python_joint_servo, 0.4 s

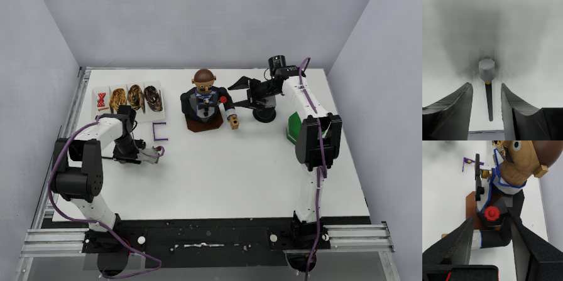R joints 8 123 111 -54 -44 93, 465 -97 182, 19 72 -66, 93 9 37, 53. L joints -5 100 61 -51 2 93, 298 312 20, -1 -2 -100, -99 14 0, 33. Camera -170 17 962, 50 -3 -87, -2 -100 3
right.servo_j([0.138, 2.146, 1.933, -0.935, -0.766, 1.626])
right.gripper.move(0.053)
left.servo_j([-0.089, 1.743, 1.070, -0.897, 0.030, 1.628])
left.gripper.move(0.033)

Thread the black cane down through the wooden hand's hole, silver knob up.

left.servo_j([-0.090, 1.740, 1.038, -0.867, 0.030, 1.627])
